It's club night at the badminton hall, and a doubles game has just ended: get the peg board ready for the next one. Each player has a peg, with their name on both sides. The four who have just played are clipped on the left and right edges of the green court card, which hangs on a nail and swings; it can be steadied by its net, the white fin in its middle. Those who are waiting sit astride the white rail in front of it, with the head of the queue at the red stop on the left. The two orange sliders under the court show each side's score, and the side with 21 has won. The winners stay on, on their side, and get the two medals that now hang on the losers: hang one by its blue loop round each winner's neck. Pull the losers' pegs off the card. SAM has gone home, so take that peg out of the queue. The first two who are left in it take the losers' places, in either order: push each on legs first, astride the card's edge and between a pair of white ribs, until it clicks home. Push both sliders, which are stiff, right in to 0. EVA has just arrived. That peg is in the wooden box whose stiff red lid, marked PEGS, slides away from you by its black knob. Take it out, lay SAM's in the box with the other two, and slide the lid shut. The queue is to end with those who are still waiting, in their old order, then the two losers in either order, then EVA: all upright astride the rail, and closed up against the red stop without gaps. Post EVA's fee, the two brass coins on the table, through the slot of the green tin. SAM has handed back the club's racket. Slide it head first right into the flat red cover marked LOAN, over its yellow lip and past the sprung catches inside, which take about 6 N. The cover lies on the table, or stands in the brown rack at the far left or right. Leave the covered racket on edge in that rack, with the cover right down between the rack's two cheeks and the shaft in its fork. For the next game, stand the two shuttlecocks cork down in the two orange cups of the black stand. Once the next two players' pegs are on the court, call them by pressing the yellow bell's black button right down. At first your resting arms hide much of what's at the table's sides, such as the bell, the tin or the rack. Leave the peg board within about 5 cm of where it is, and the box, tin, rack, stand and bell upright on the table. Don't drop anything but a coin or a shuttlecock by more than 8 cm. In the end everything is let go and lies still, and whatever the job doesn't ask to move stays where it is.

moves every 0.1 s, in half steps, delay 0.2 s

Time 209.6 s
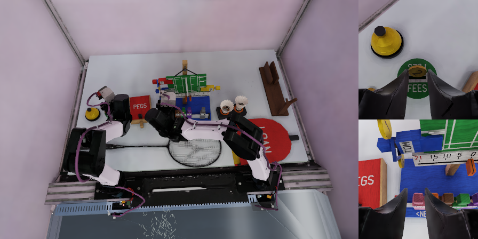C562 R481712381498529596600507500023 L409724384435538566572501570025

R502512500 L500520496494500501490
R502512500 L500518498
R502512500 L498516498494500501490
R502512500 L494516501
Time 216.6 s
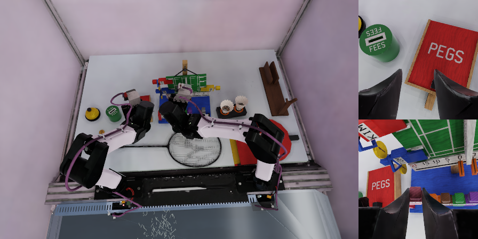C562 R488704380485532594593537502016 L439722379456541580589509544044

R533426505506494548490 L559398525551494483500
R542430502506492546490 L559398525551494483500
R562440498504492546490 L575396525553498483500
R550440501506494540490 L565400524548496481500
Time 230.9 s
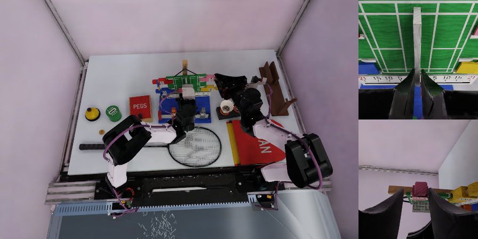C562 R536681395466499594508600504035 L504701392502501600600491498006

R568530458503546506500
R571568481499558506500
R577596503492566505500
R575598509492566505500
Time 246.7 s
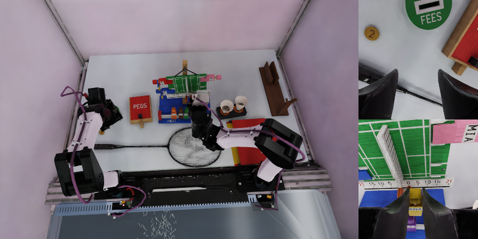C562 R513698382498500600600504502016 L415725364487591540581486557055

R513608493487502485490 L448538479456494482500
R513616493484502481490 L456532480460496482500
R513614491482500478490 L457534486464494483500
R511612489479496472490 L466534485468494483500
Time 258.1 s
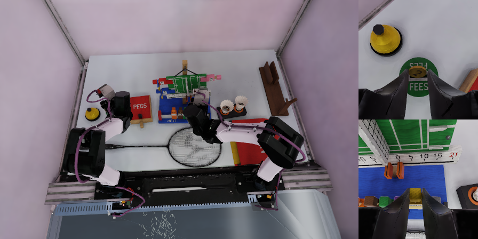C562 R515712382500529596600501500016 L410723385435541564571502570025

L502492504510500503490
L503484506512500503490
L503478508512500503490
L503476508512500503490
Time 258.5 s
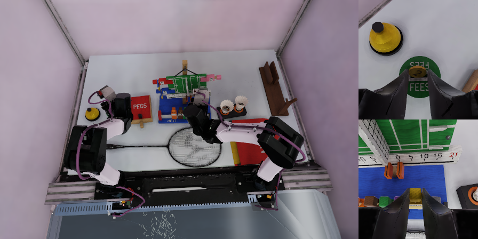C562 R515712382500529596600501500016 L410726384435541564571503570025

L503474506512500503490
L503474506512498501490
L502474504510498501490
L502476504510500501490
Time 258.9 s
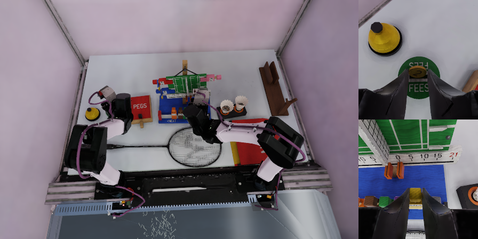C562 R515712382500529596600501500016 L409726385435540565571503570025

L502478504508500501490
L502480504508500499490
L500484502
L500490502
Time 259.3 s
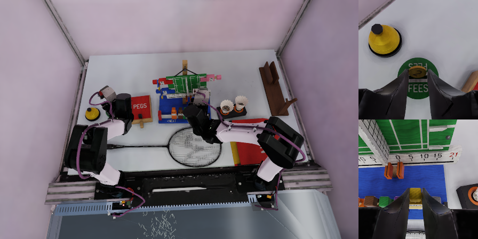C562 R515712382500529596600501500016 L410724385434538565571501570025

hold
hold
hold
hold
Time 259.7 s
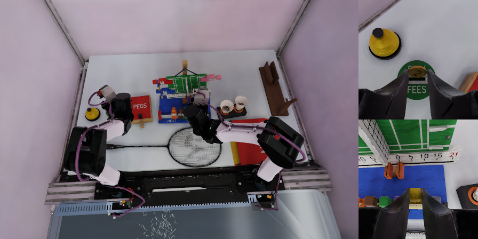C562 R515712382500529596600501500016 L410722385434536566571500570025

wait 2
R500508498500500498490 L500508498
R500514498498500496490 L502514498496500500490
R500520500497500494490 L502518496494500501490
R500522500495500494490 L502522496492500501490
R496524498498498496490 L502526496490500501490
R492526499500498500490 L502530496490500501490
R492528497 L502530496490500501490
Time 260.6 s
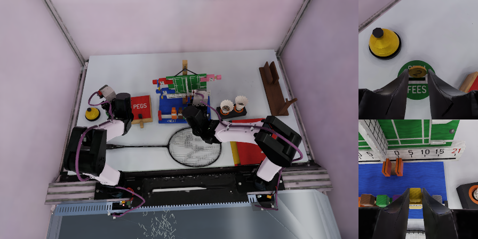C562 R515715382500531595600498500016 L410723385434537566571500570025

R494530497 L502526496490500501490
R497528494502498500490 L502524498492500501490
R500524496 L502520498492500501490
R500514496 L498524498492500501490
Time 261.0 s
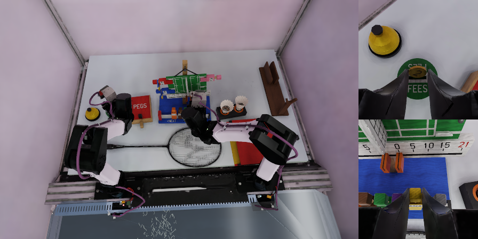C562 R515720382501531595600498500016 L410725385434538565571502570025

R502508496 L496526500490498501490
R502506496 L496526500490498501490
R504506496 L500522500492500501490
R504506496 L506512499
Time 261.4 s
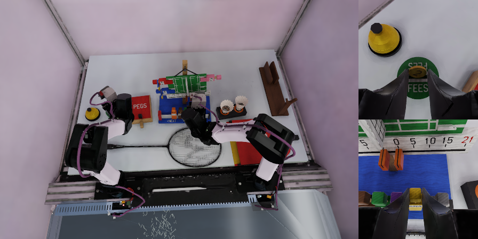C562 R514721382500531595600498500016 L410727385434539564571504570025

R502506496 L506510499
R502506496 L504510500
R502506496 L502510500
R502506496 L502510500
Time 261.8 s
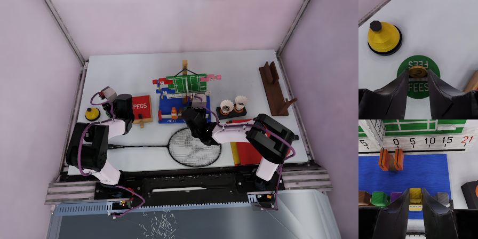C562 R515721382500530595600498501016 L410727385434539564571504570025

R502506496 L504510500
R502504498 L504510500
R502504498 L502510500
R502504498 L502508500
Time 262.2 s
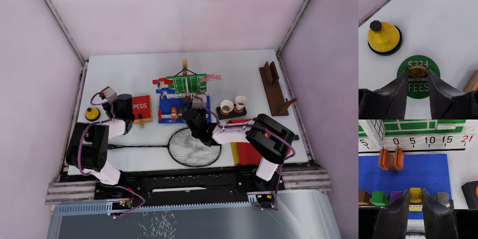C562 R515721382500530595600499501016 L410727385434539564571505571025

R502504498 L502508500
R502504498 L502508500
R502504498 L502508500
R502504498 L502508498
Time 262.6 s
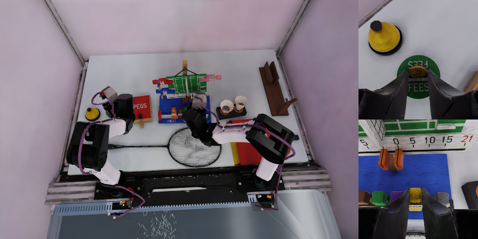C562 R515721382500530595600499501016 L410727385433539563570505571025

R502504498 L502508498
R502504498 L502508498
R502504498498500498514 L502508498
R502504498498500498508 L502508498
R502504498498500498507 L502508498
L502506498
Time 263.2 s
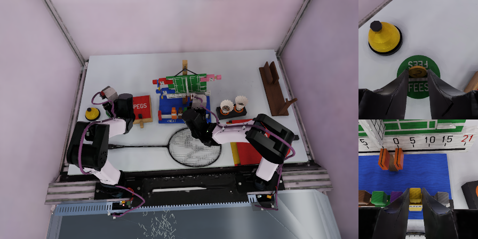C562 R515722382500531595600497501024 L410727385433539563570505571025

R498492502 L502506498
R496490502 L502506498
R496490502 L502506498
R496490502 L502506498
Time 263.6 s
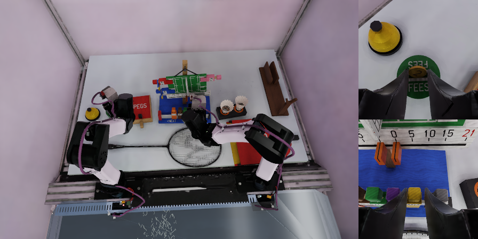C562 R515723381501532595600496501023 L410727385433539563570505571025

R496490502 L502506498
R506480477500504502500 L502506498
R516472452500506498500 L502506498
R492448436502504504500 L502506498
R472428434505502512500 L502506498
R451436464507504513500 L502506498
R433444496507506513500 L502506498
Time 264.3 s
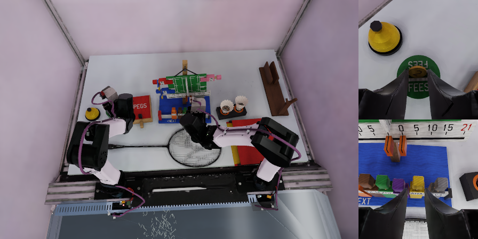C562 R512718373498532595600498503023 L410727385433539563570505571025

R425454519507508513500 L502506498
R446476521505508508500 L502506498
R444488521504508504500 L502506498
R446486521504506504500 L502506498
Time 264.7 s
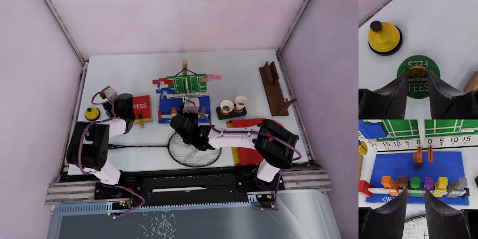C562 R499710373495528596600507503023 L410727385433539563570505571025

R436480526507506505500 L502506498
R442480523505504506500 L502506498
R461484518504504504500 L502506498
R478498518502506500500 L502506498
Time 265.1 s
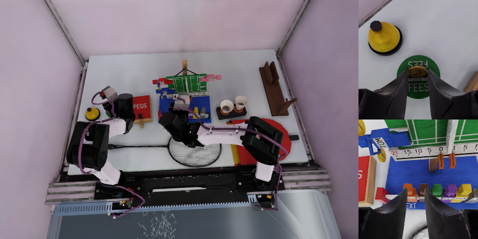C562 R490709376495526596599510503023 L410727385433539563570505571025

R490508519502506498500 L502506498
R494514521500506496500 L502506498
R498514522500506496500 L502506498
R500504520502506498500 L502506498
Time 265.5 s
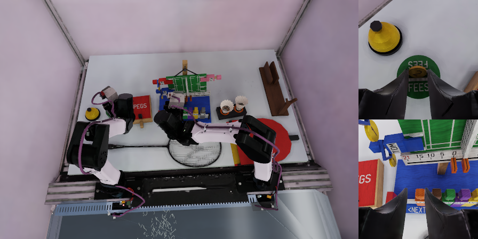C562 R487711378495527596600509502023 L410727385433539563570505571025

R499502516 L502506498
R501506514502504498500 L502506498
R501508514502504496500 L502506498
R499512514500504496500 L502506498
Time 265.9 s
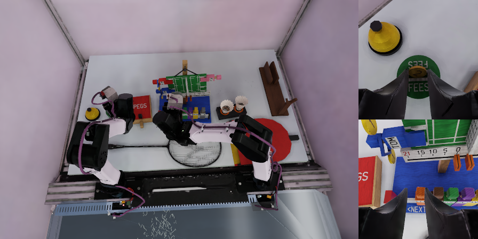C562 R487712378495528596600508502023 L410727385433539563570505571025

R501506514 L502506498
R501500514 L502506498
R501494514 L502506498
R501494514 L500506498
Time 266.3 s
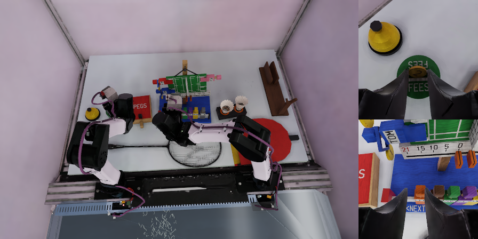C562 R487715378496528596600507502023 L410727385433539563570505571025

R501494514 L500506498
R501494512 L502506498
R505498510 L502506498
R507500507 L502506498
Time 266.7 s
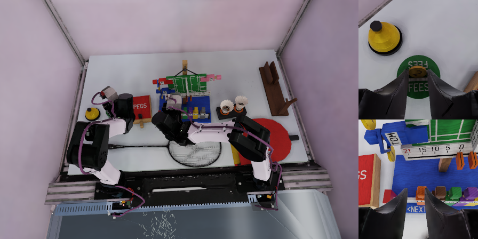C562 R486714379496528596600508502023 L410727385433539563570505571025

R506502503 L502506498
R504502502 L502506498
L502506498
L502506498
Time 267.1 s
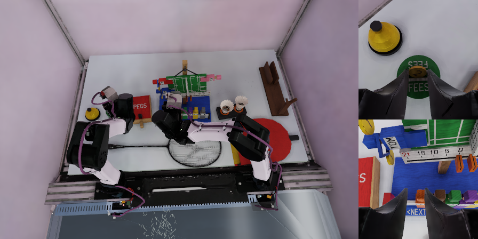C562 R487714380497528596600507501023 L410727385433539563570505571025

L502506498
L502506498
L500506498
R504500504 L500506498
R509500507500502500500 L502506498
R509500507 L502506498
R507500505 L502506498
L500506498
L502506498
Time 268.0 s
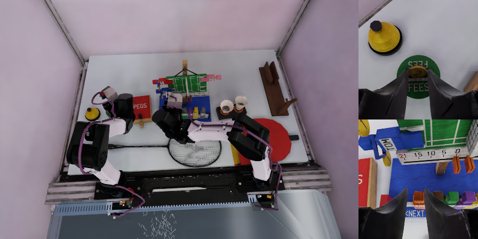C562 R488714381499528596600507499023 L410727385433539563570505571025

L502506498
L502506498
L502506498
L502506498
L502506498
L500506498
L500506498
L500506498
L502506498
R500510500500500498500 L502506498
R500520500500500496500 L502506498
R500520500 L502506498
R500528500497500494500 L502506498
R502532498497500492500 L502506498
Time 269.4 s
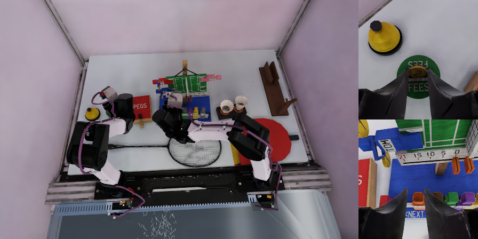C562 R488714381499527596600506500023 L410727385433539563570505571025

R502534498497500492500 L502506498
R502534498497500492500 L502506498
R502534498497500492500 L502506498
R500532498497500492500 L500506498
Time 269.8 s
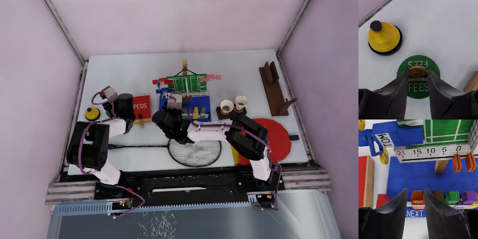C562 R488717381499528596600504500023 L410727385433539563570505571025

R500526498497500494500 L500506498
R500520498 L502506498
R500514498 L502506498
R500514498 L502506498
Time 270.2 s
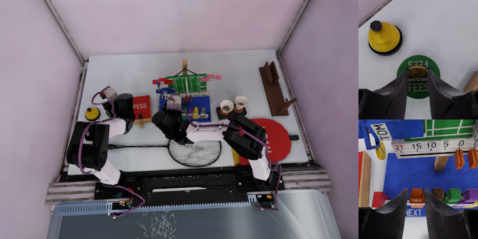C562 R488719381500529596600502500023 L410727385433539563570505571025

R500514498 L500506498
R500512498 L502506498
R500512498 L502506498
R500508498 L502506498
R500504498 L502506498
L502506498
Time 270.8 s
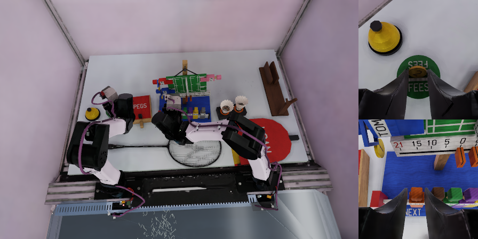C562 R488720381500530596600501500023 L410727385433539563570505571025

L502506498
L500506498
L500506498
R500500500500500500477 L502506498498502500520
R498500500500500500477 L502506498498502500520
R498500500500500500486 L502504498498502500517
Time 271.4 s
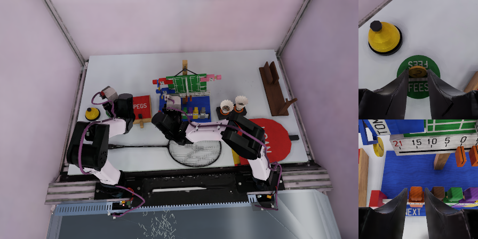C562 R488721381500530596600501499016 L410727385433539563570505571027

R498500500500500500486 L502504498
R498498500500500500486 L500504498
L500504498
L500502498
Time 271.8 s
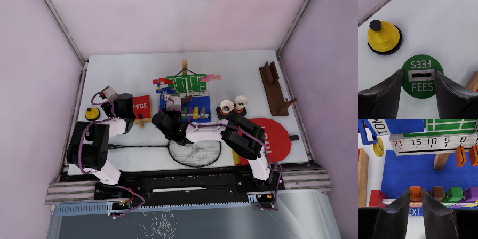C562 R488721381500530596600501499016 L410727385433539563570504571043

L500502498
L500504498
R502486498498500498490 L502504498
R506472495497500494490 L500504498
R505456491497498494490 L500502498
R503442490497498494490 L500504498
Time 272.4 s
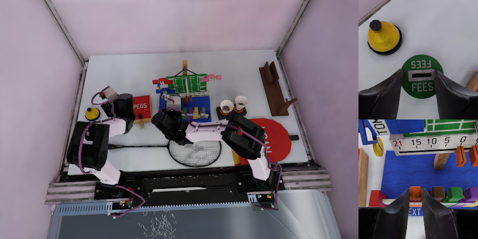C562 R489721381501530595600499499016 L410727385433539563570504571043

R499416492500498502490 L499484490494502503500
R496390496503498510490 L497466484488500503500
R498384498504498526490 L505436489496500502500
R500388498504498540490 L514410499506500503500
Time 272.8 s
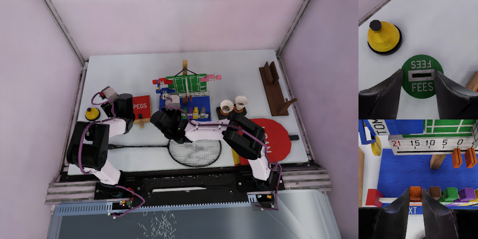C562 R489717380502532595600495499016 L410727385434541563571505571043

R500414498502496538490 L511408505514496505500
R500436496500494540490 L534402515529500505500
R502458498498492540490 L552398519541502504500
R506466501498494544490 L572396519549506504500
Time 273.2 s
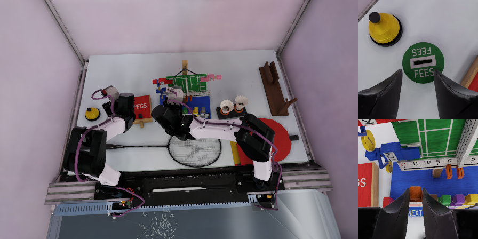C562 R489705380498529596599510499016 L416726381439548563576512564043

R508460503501494550490 L576394517550506501500
R508450501501492556490 L569400510550502501500
R508444499501490558490 L565402508550500499500
R500446500503492550490 L537408511548492500500
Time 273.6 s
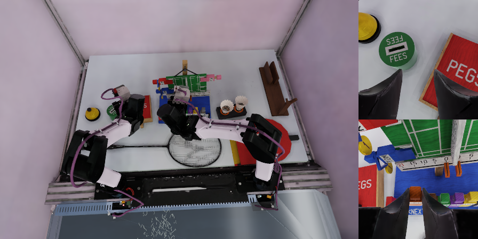C562 R492706380494530595598521499016 L430723382449545573584508553043

R504446502502492548490 L539406512550492497500
R510450499502490546490 L543402512552492493500
R524456498500490546490 L559400511553496491500
R518452500502490542490 L547404512549494491500
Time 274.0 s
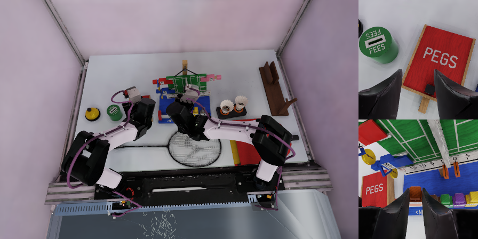C562 R496703379488529595592538500016 L443720381457540581589506545043

R520444498502490544490 L545406512549494489500
R524446496502488544490 L547406510547494490500
R539452492500488544490 L563408508547498490500
R530452495502488538490 L551414507543496490500
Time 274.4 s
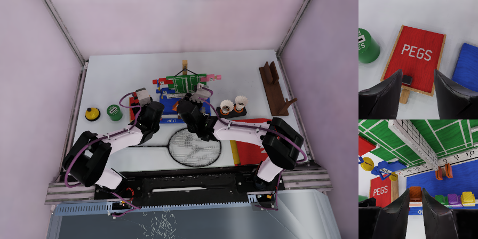C562 R500701380484529595587549500016 L452717381464534587593500538043

R534448495502488540490 L549416510541496490500
R538448495502486540490 L549410510541496490500
R553452491500484542490 L565406508543500490500
R539450492504486538490 L553408509541496488500
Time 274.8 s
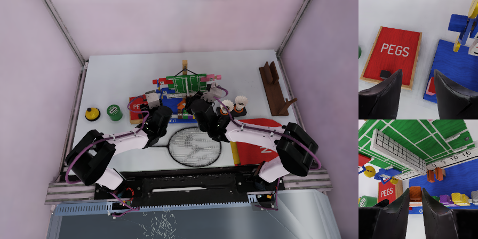C562 R510698380480528594579561499016 L465715380475528593596498526043

R537444493504484540490 L555402511541496486500
R537448491504482542490 L557396513543496482500
R558450493502482544490 L573390511544500480500
R539452492505484538490 L557392513540496478500
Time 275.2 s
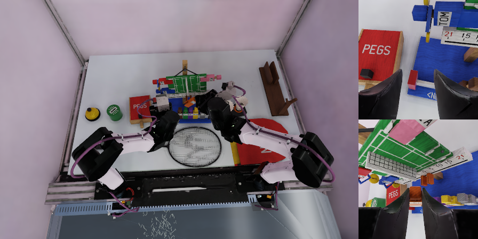C562 R521694380476526594570571498016 L476715379484523596599500516043

R531448493508484539490 L557392513540496478500
R530454495508482539490 L559390513540496476500
R548458500508484543490 L577392511540502476500
R538454500509486537490 L559398509536498477500
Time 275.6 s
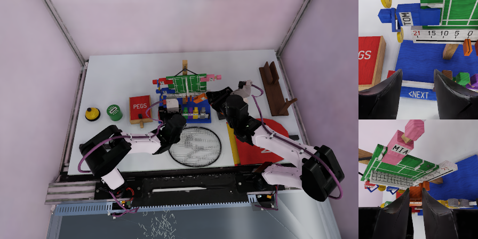C562 R531691381473523594559581498016 L488713378494517598600500507043

R526446502516484541490 L559400511534498475500
R518446504520482542490 L564402514532502473500
R531450511522486544490 L580408515530506473500
R548454524527490552490 L560412537526502474500
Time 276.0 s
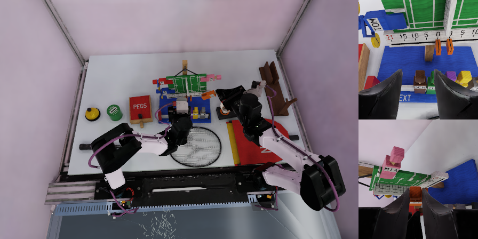C562 R540690384472517594546589497016 L498712379501512599600501499043

R545452532531486557490 L530410562526494474500
R522456522530484545490 L506406562523488472500
R514472517523484536490 L490406563523486472500
R503472508521484528490 L487410553522486474500
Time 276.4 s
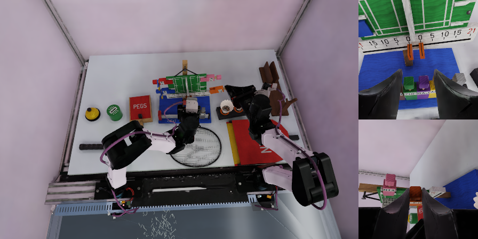C562 R551693391476511596529596497016 L506712383507510599600500493043

R507482509516486525490 L492410549522486476500
R513500511510490519490 L492412547522484476500
R507494505512490517490 L490416541522484478500
R488486499513488513490 L489418531522486478500
